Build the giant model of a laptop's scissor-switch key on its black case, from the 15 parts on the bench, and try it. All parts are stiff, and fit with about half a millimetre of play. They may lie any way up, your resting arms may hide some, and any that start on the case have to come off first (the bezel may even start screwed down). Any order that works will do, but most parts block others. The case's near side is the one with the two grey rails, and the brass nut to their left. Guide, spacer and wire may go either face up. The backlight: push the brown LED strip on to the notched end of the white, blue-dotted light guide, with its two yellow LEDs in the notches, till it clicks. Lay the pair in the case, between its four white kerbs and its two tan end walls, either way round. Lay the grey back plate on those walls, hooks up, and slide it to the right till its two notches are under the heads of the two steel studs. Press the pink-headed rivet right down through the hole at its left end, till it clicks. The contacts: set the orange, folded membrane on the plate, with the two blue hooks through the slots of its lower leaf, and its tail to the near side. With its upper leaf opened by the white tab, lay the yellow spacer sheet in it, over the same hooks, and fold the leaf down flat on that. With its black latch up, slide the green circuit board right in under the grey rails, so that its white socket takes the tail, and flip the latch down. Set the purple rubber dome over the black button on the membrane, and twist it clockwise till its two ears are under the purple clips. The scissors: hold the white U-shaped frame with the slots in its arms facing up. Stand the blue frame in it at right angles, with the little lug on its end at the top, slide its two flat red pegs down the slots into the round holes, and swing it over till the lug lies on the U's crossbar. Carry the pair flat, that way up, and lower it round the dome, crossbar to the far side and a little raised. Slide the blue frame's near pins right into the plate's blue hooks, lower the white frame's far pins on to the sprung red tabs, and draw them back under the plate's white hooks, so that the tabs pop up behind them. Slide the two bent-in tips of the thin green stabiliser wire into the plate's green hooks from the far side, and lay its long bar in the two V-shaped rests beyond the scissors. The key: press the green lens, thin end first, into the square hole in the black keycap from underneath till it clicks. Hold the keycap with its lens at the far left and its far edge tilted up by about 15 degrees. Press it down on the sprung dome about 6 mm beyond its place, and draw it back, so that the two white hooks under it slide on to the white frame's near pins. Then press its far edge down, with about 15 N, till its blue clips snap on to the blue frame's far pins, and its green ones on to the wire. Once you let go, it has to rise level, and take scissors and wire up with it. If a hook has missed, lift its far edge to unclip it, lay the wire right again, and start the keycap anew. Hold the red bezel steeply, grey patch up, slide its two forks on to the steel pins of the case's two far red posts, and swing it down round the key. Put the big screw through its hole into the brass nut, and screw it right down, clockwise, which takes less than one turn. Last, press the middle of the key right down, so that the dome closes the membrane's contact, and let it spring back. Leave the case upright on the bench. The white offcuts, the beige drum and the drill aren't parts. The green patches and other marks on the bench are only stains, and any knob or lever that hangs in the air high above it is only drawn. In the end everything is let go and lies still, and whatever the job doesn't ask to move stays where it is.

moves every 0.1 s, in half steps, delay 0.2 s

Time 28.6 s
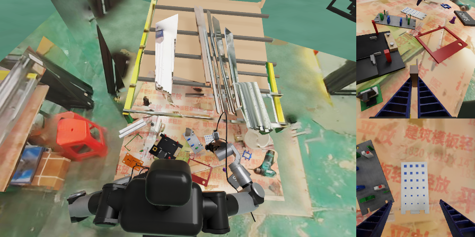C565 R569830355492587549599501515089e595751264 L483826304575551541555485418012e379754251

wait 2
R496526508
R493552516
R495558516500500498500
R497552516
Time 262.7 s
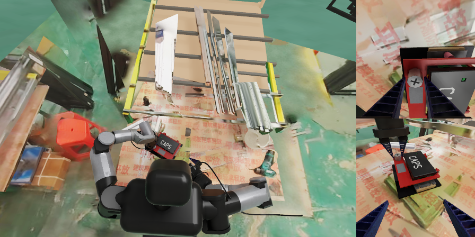C565 R512813316441543568575499566102e603736267 L460827347500600500553500585037e410720320

L504448504
L504484500
L500500496
hold
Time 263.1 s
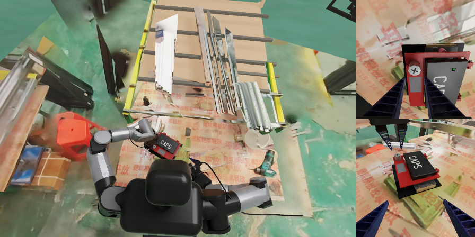C565 R512813316441543568575499566102e603736267 L460819348501600500553499585037e408715321

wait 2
L543500512500470500495
L589502526500442500495
L612498536500436498495
L604500539500432500495
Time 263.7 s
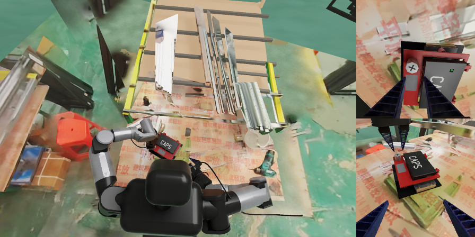C565 R512813316441543568575499566102e603736267 L466819349500600500538500592034e413717322

L565520527502458500495
L525538513502486500495
L500542504500496502495
L502534500500500500495
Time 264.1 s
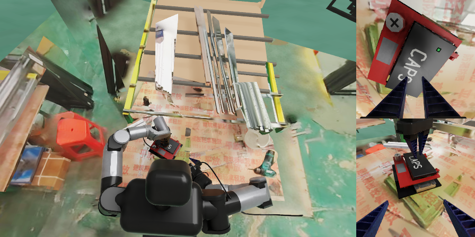C565 R512813316441543568575499566102e603736267 L483822354501600500503500600027e429721324

L500526502500500500495
L498522500500500500495
L498516502500500500495
L498512500500500500495
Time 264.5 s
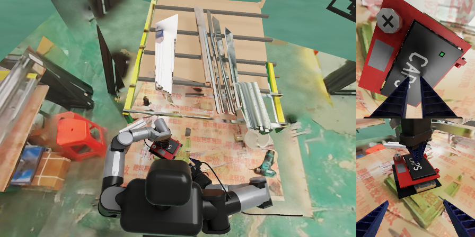C565 R512813316441543568575499566102e603736267 L483828354500600500502500600021e432726323

L500510500500500500495
L500510500500500500495
L500508500500500500495
L500506498500500500495
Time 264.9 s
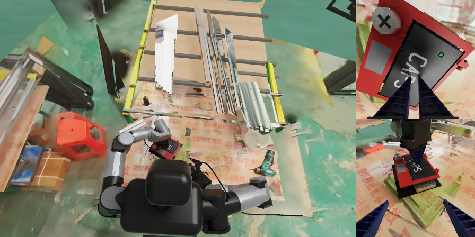C565 R512813316441543568575499566102e603736267 L483830355500600500501500600014e432727323

L500506496500500500495
L500506494500500500495
L498506492498502500495
L498506492
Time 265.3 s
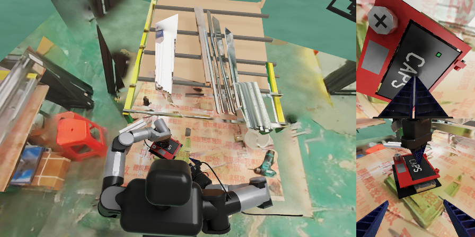C565 R512813316441543568575499566102e603736267 L483830356501600501501499600004e432727323

L498506492
L498506492
L498506492
L498506492498500502508
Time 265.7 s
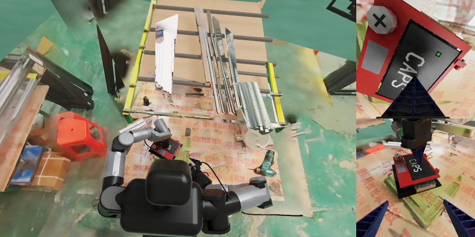C565 R512813316441543568575499566102e603736267 L483830356501600501502499600000e432727323

L498506492
L498506492
L498506492
L498506492
L498510492
L498512492
L498512492
L498512492
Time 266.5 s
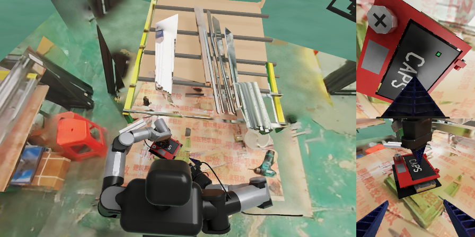C565 R512813316441543568575499566102e603736267 L483830356500600501501499600000e433727323

L498512492
L498510492
L498510492
L498512490
L498512490
L498512492
L498510492
L498510492
L498512490
L498512492
L498510492
L498500492
L498490492
L498480492
L500474498
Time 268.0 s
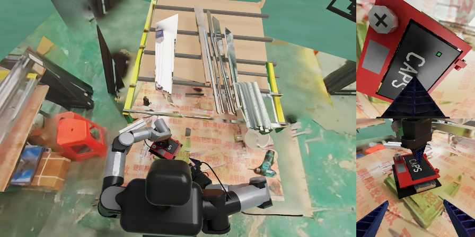C565 R512813316441543568575499566102e603736267 L483829355500600501501499600000e433727323

L500472500500500498514
L502470500500500498506
L502468500
L504478500
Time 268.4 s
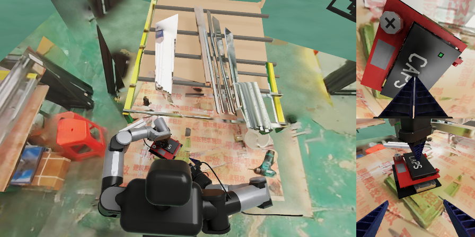C565 R512813316441543568575499566102e603736267 L483825355500600500501500600006e430724323

L502480500500500500525
L502474498500500500525
L504468502500500500515
L504470500
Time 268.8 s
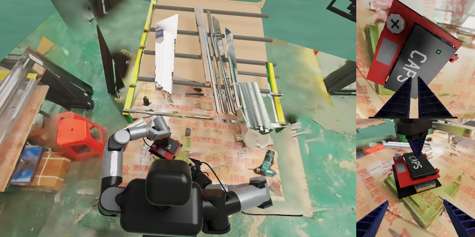C565 R512813316441543568575499566102e603736267 L483820354500600500501500600020e429721324

L502470500
L502468500
L502474502
L504474502502500498522
